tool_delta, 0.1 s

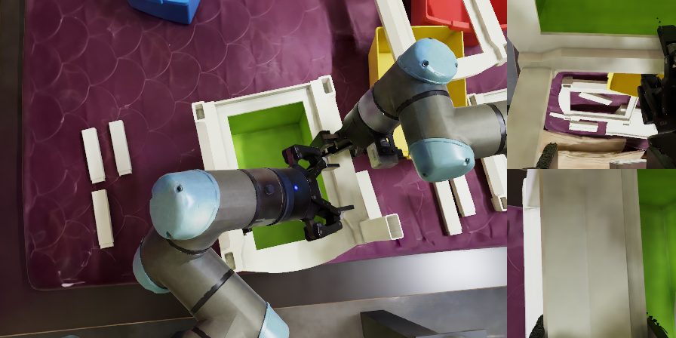R 155 854 189, -32 91 -26, -92 -36 -13, 67. L 137 683 105, 72 67 18, -25 1 97, 65. Camera 1229, 0 98 19, 100 0 0

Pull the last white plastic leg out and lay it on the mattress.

R500500500500500500473 L497429510503492504501
